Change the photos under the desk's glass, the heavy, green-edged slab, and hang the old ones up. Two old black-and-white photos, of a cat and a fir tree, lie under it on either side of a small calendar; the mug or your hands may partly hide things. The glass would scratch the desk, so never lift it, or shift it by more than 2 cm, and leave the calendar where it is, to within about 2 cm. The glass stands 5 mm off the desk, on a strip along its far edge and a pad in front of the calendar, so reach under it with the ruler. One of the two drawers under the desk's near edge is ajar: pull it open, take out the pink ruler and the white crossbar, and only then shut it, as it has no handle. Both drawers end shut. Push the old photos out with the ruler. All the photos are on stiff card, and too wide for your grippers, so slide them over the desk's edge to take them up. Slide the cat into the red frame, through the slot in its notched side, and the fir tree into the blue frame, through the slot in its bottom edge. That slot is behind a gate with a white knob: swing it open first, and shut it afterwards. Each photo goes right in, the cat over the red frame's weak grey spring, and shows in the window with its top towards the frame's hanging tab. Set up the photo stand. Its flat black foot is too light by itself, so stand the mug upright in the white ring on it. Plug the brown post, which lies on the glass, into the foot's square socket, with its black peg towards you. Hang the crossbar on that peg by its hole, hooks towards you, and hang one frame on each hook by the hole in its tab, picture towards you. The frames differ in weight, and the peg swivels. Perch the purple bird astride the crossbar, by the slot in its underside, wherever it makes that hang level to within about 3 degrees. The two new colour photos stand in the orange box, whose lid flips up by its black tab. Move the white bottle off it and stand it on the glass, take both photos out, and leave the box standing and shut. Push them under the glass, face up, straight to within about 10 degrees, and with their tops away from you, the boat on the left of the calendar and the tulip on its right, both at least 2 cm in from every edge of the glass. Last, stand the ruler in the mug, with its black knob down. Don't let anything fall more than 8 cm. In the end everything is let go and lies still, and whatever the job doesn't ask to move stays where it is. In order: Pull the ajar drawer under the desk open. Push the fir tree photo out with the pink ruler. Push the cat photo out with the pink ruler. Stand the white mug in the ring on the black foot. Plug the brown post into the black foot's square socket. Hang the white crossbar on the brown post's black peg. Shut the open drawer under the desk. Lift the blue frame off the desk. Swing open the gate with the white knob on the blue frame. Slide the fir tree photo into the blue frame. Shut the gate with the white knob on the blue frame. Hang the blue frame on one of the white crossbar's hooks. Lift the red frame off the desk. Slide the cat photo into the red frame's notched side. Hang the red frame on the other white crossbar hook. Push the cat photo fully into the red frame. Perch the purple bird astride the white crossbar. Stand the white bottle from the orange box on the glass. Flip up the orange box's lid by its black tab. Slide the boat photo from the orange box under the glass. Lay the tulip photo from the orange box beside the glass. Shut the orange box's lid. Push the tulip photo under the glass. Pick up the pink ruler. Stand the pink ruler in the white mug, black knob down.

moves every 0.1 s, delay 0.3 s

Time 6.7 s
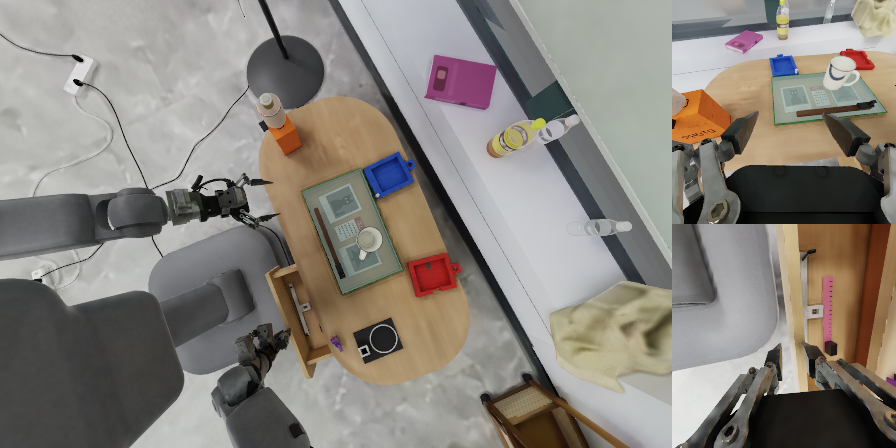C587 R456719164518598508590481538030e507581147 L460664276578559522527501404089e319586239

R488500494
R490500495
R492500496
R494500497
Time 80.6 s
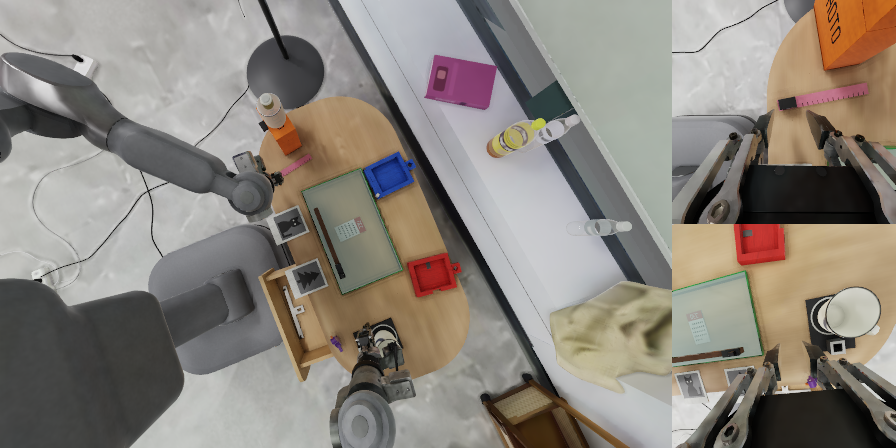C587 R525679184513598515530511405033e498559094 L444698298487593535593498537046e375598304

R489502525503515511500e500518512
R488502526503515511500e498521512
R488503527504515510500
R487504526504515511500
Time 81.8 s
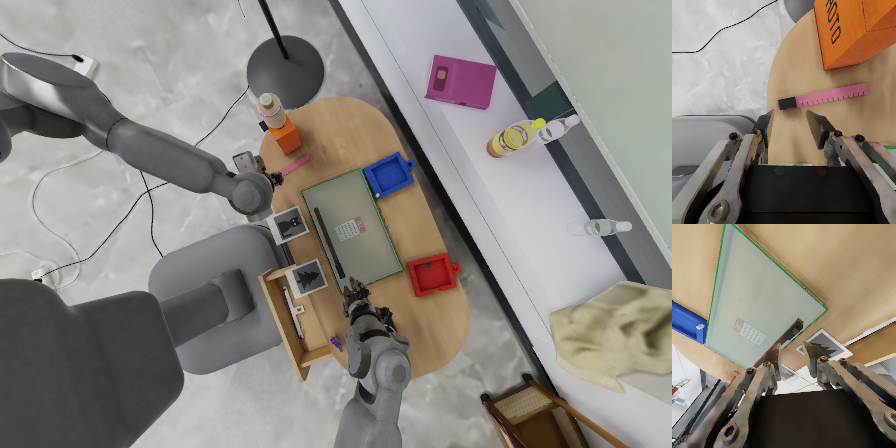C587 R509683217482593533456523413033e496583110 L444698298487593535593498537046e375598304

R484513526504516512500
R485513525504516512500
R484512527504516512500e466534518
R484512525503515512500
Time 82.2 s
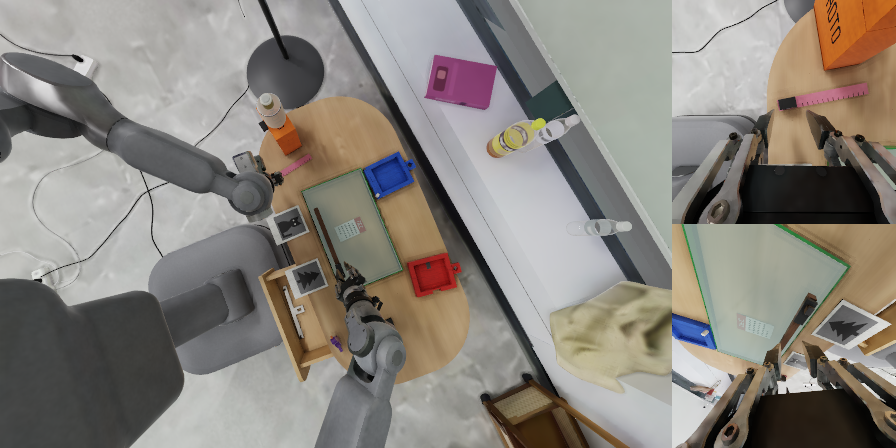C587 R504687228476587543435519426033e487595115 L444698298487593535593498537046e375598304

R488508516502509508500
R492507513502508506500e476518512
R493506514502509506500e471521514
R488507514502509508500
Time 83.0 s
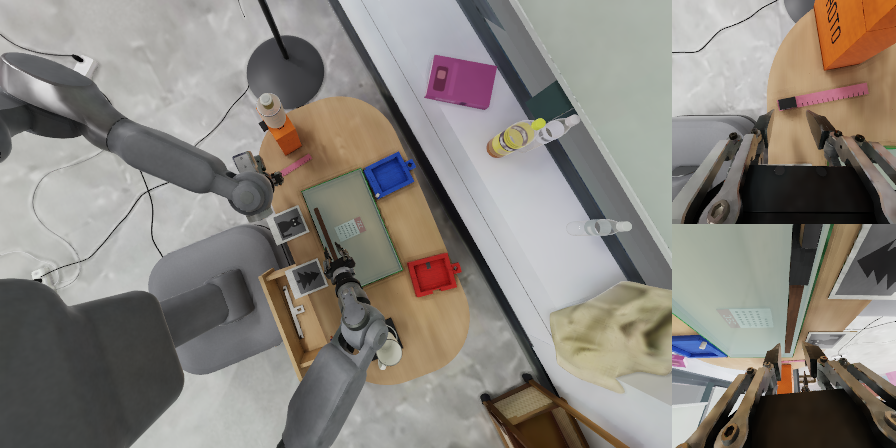C587 R496693244473577557413505451033e468613126 L444698298487593535593498537046e375598304

R494504505501504504500
R496504506500504503500e481509514
R496504506500504503500e477510517
R494500506502503504500
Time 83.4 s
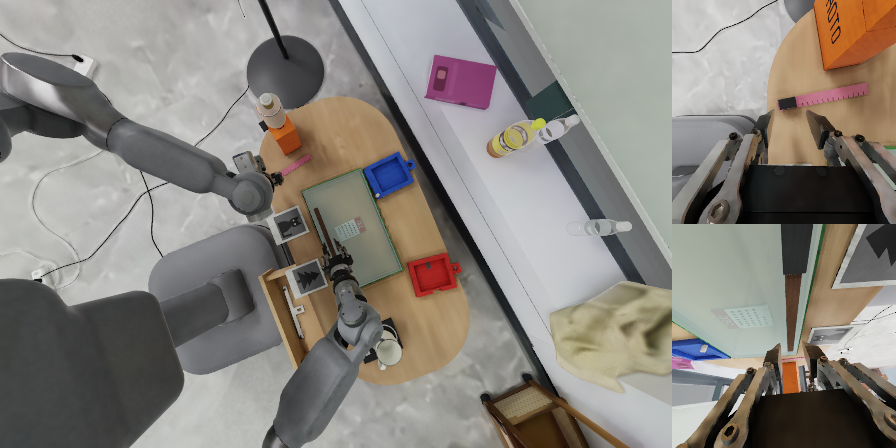C587 R494694247474575560410502457033e461616130 L444698298487593535593498537046e375598304

R497501501
R499501499
R498501499
R498501499
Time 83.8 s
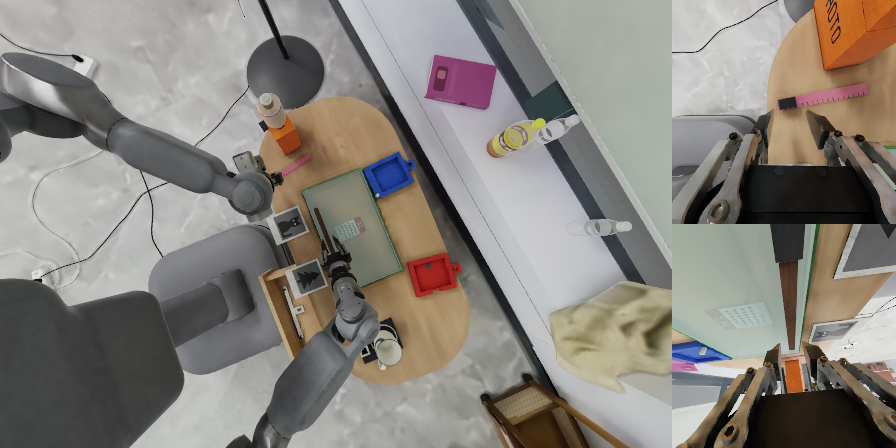C587 R494695249474574562408500461033e455619134 L444698298487593535593498537046e375598304

R498501499
R498501499
R498501499
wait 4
R497507505
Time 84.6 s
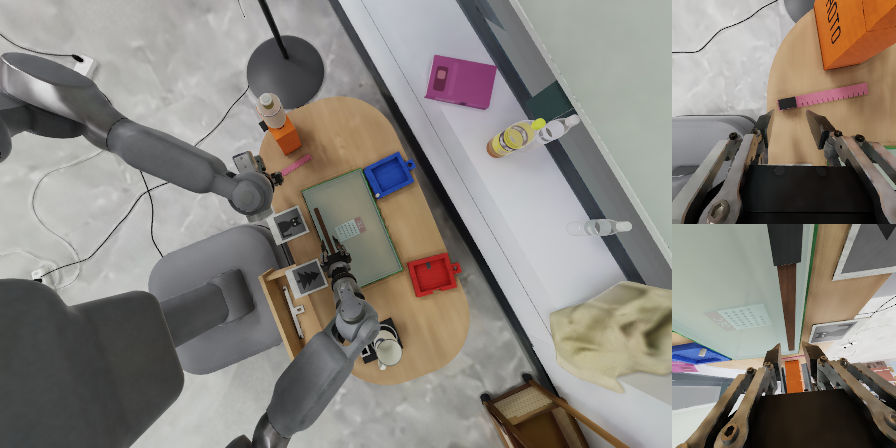C587 R493695248473574562408499461033e455619135 L444698298487593535593498537046e375598304

R494513510
R495510508
R497508508e494503513
R500508508e494503514
R496507509
R498506504
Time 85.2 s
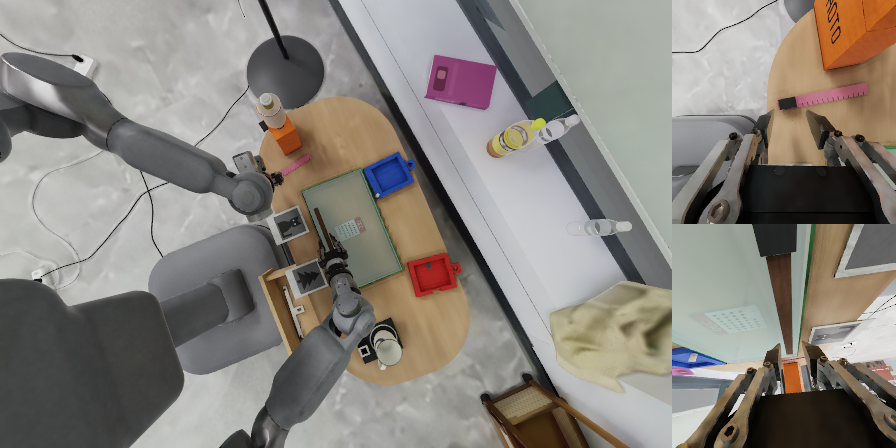C587 R491699251473574562408499461033e454620137 L444698298487593535593498537046e375598304

R500505504
R500505505
R499504506
R499505506
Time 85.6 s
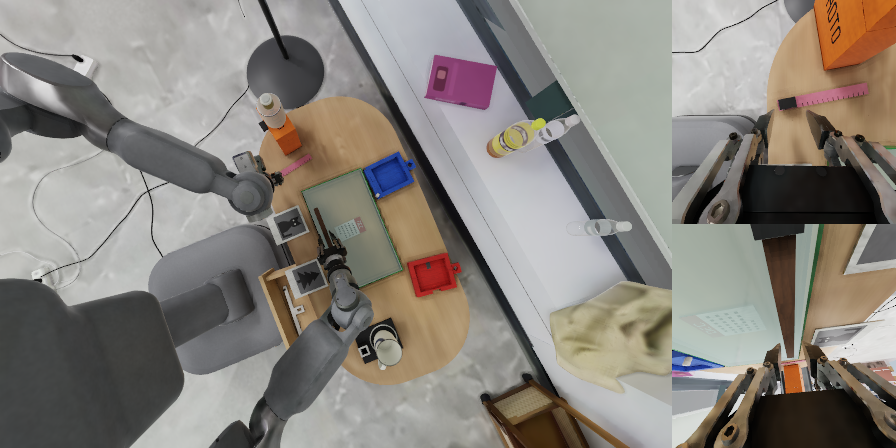C587 R490702253473574562408499461033e452620141 L444698298487593535593498537046e375598304

R500505506
R500503504
R501500502
R502499501
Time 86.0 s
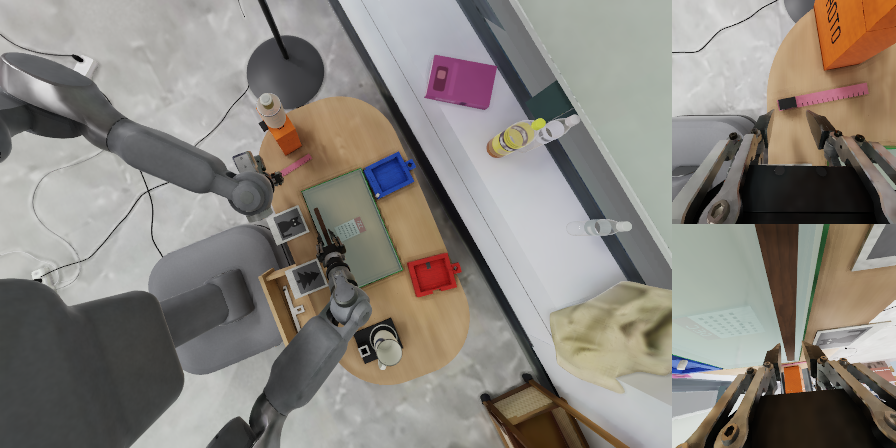C587 R489704255473574562408499461033e452620142 L444698298487593535593498537046e375598304

R502500501
R502500501
R502499501
R502499502
R502499501
R502499501
R502499501
R502499501
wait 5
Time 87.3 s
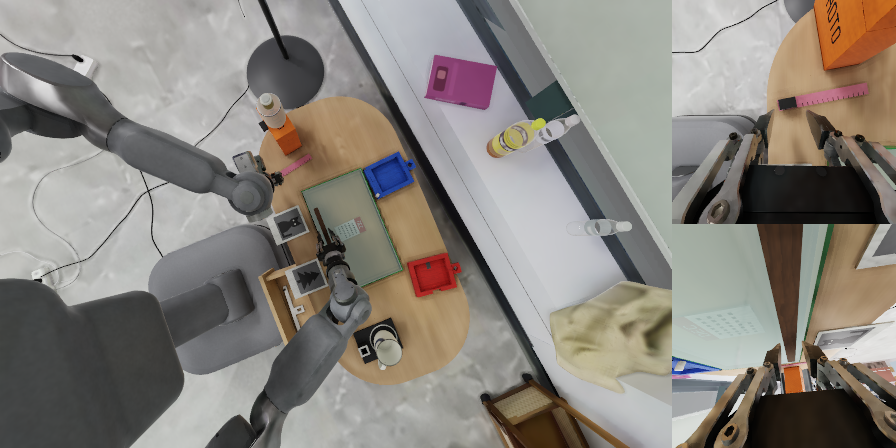C587 R489705255473574562408499461033e453620143 L444698298487593535593498537046e375598304

R500500500500500499467
R500500500500500499467
R499501500500499500477
R498502499499500501485
R499501499499500501485
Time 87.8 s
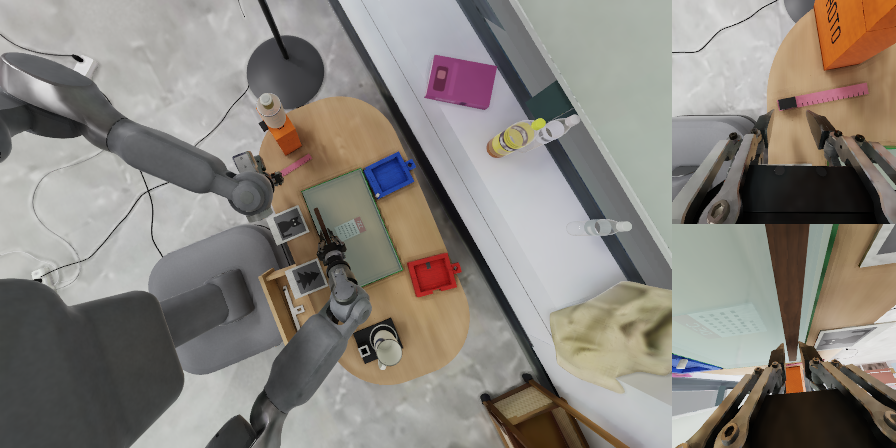C587 R490704256474574562408500461019e453620143 L444698298487593535593498537046e375598304

R499501499500500500485
R499501499
R498501499
R499484498
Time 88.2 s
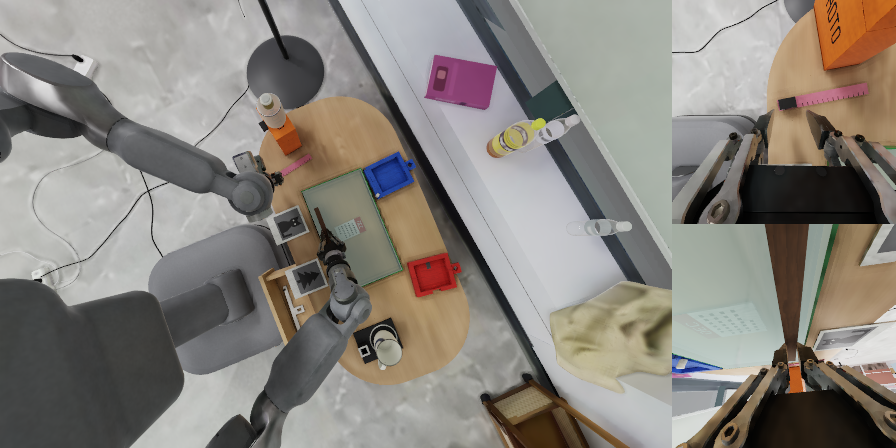C587 R490704256474574562408500461016e453620143 L444698298487593535593498537046e375598304

R499467498
R505464489498495494490
R508470478496491489490
R509481470495490487490
R509488468495489486490
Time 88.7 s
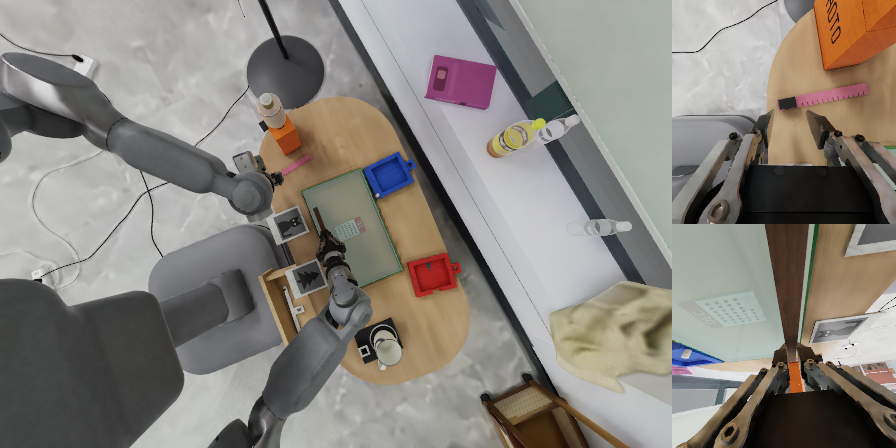C587 R490697255474575561408501460016e453620140 L444698298487593535593498537046e375598304

R508494466494488487490
R508494466494489487490
R509493467494489486490
R508492467494488486490
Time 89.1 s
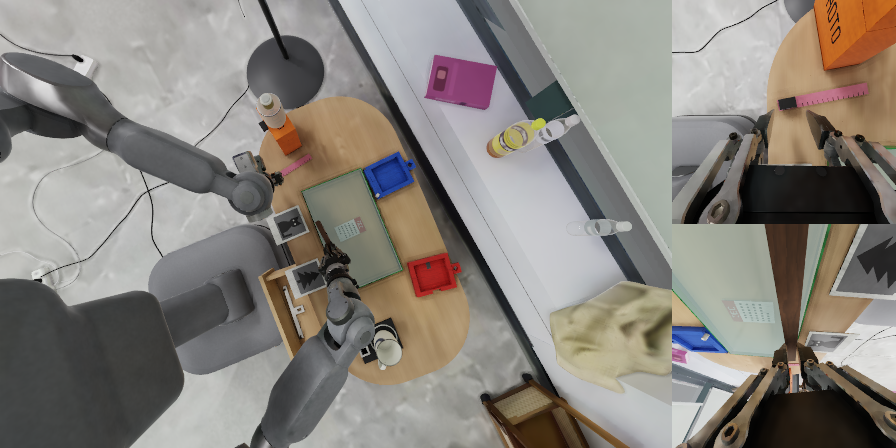C587 R495690243481584552416514447016e457618130 L444698298487593535593498537046e375598304

R507493467494488486490e512485471
R508493467494489486490e511484470
R509493467493489486490
R509492468494489486490
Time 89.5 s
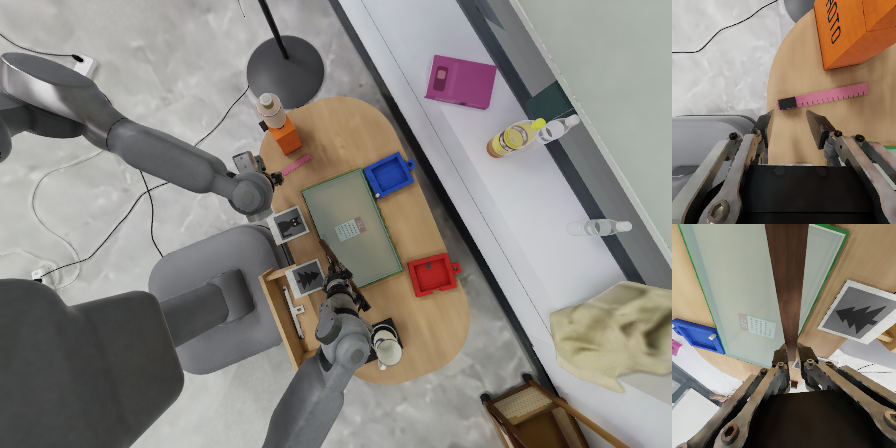C587 R499687230492590542430525433016e460613119 L444698298487593535593498537046e375598304

R508493467494488487490
R508494466494488487490
R508494467494489486490
R507494466493489486490
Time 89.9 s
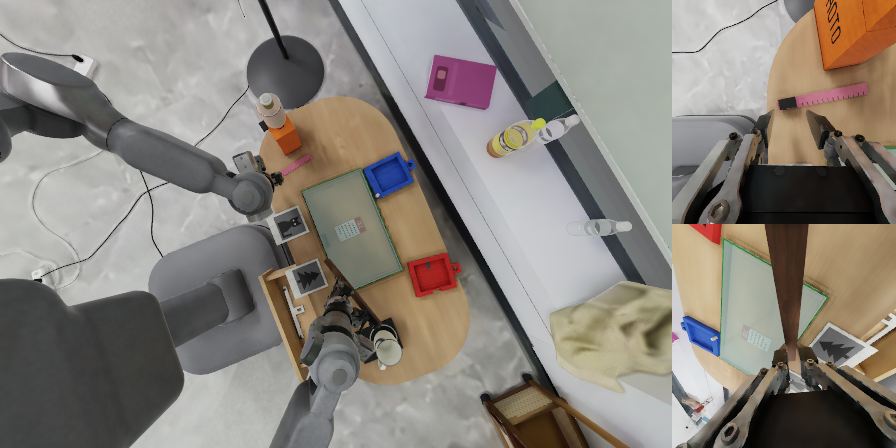C587 R504684216506594534448531421016e464607107 L444698298487593535593498537046e375598304

R506494467493489487490
R507494467494489487490
R506494466494488487490
R506495465493489487490
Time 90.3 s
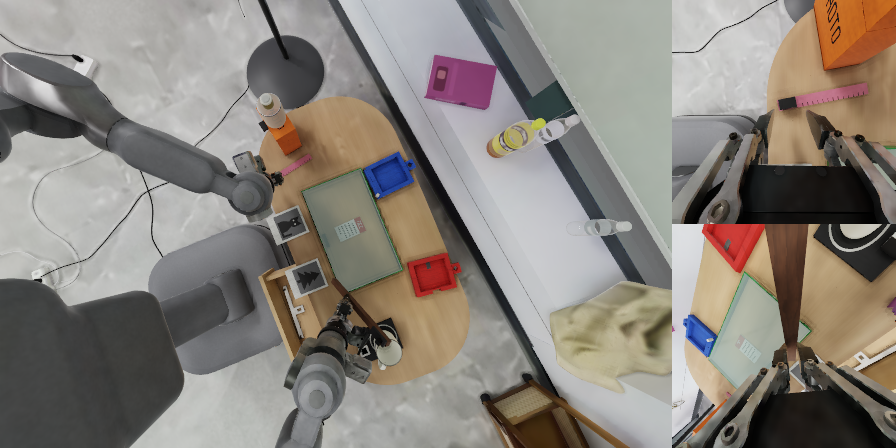C587 R510681203521594527468533411016e465599096 L444698298487593535593498537046e375598304

R506495465493489487490
R506495466493489488490
R506496465493489488490e493473476
R506495465493489487490e492472477
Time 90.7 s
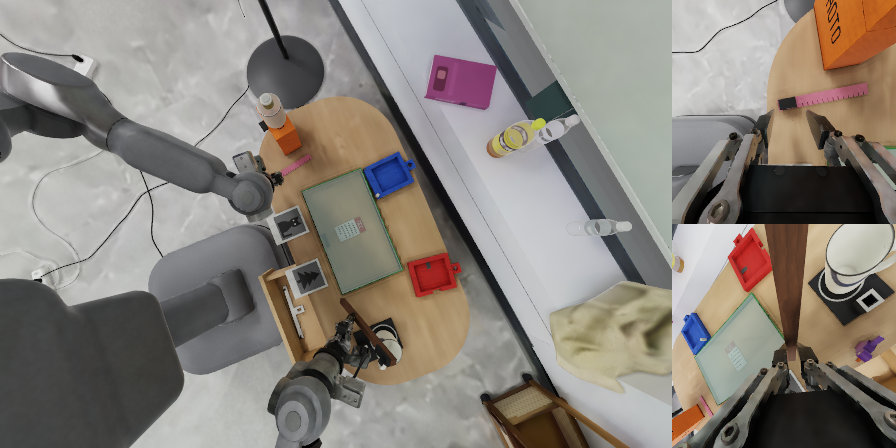C587 R515678190537590524490530405016e465589086 L444698298487593535593498537046e375598304

R505496464493490487490
R506496464493490487490
R506497464493489488490
R506497464493489488490
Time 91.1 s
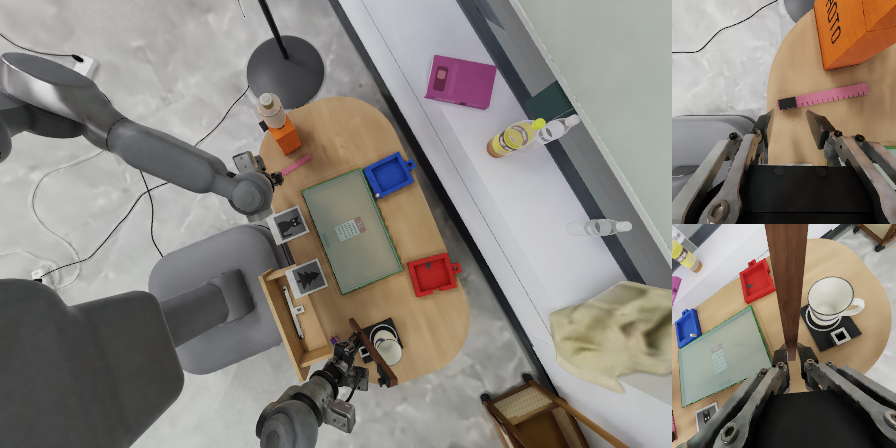C587 R520675177551583524511521403016e463578077 L444698298487593535593498537046e375598304

R503500476495494493490
R501502478496496495490
R505497480496494492490
R504500475495494493490
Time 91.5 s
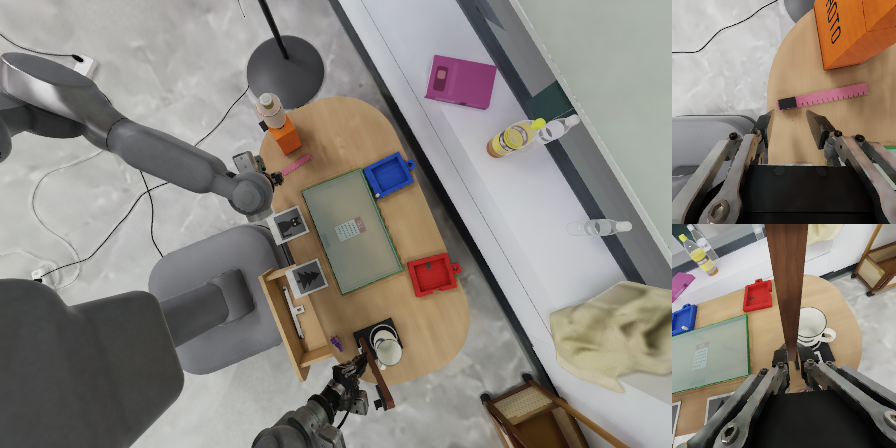C587 R524672165562574526528510404016e463566070 L444698298487593535593498537046e375598304

R501502484497496496490
R500507490498499498490
R500511495
R500512496499500500490
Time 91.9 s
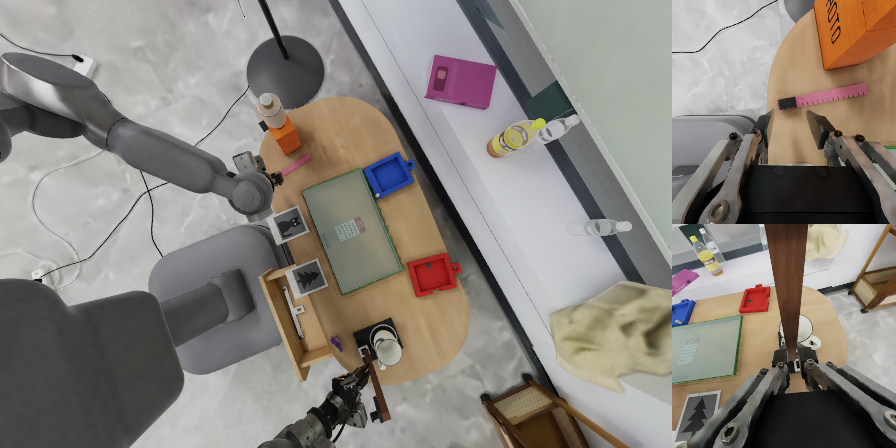C587 R525671159567569528536503407016e463561068 L444698298487593535593498537046e375598304

R500510496
R500509497499499499490
R500508497
R499509496
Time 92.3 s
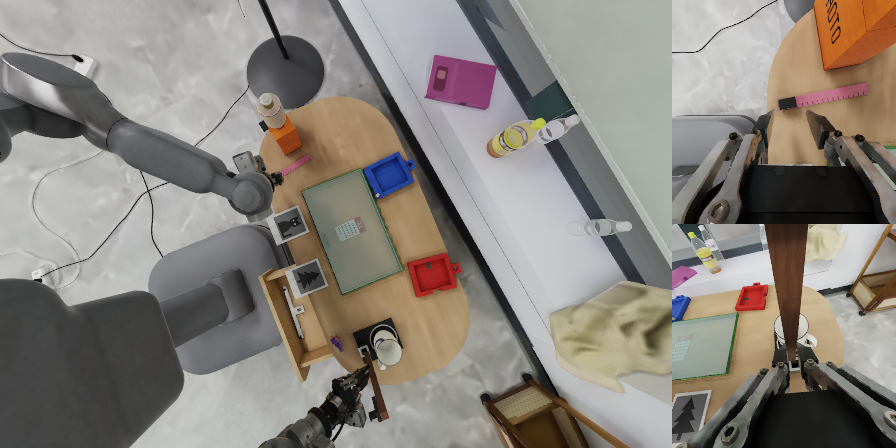C587 R526674157568568527537501407016e463562068 L444698298487593535593498537046e375598304

R500507497
R500504498
R499502499
hold
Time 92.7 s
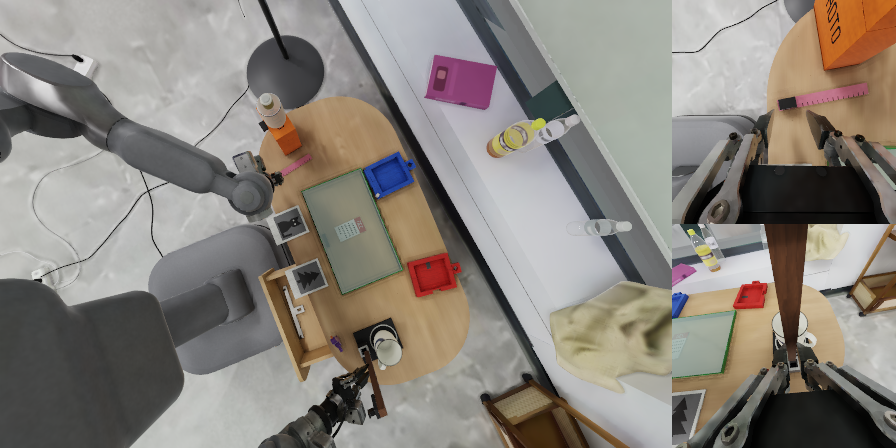C587 R526677156568568528538500407016e462563069 L444698298487593535593498537046e375598304

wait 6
R500503499
R498505498500500499490
R497507497
R496507497
R498504499
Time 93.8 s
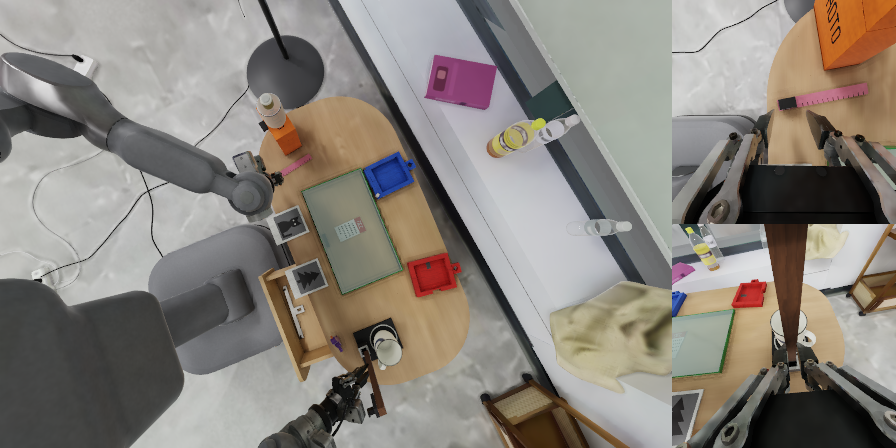C587 R526678155569567528538500407016e462564069 L444698298487593535593498537046e375598304

hold
hold
hold
hold
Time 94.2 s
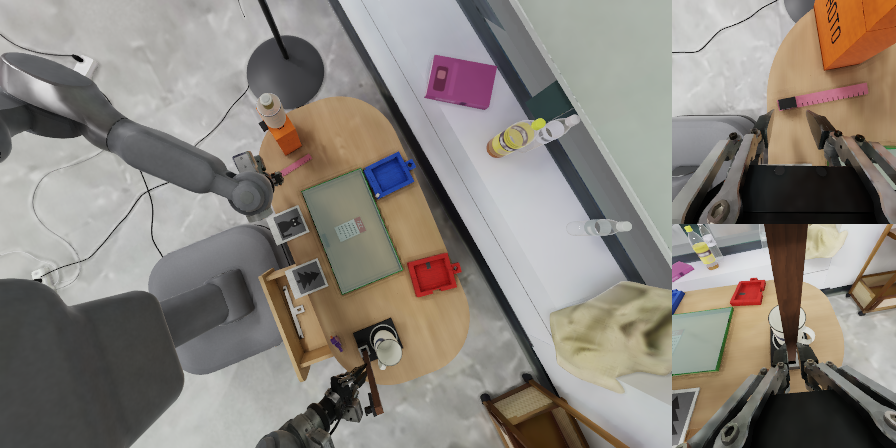C587 R525680155569567527537500407016e461565069 L444698298487593535593498537046e375598304

R500503500
R500506500
R500506500
R500506500
R501506500
R501505500
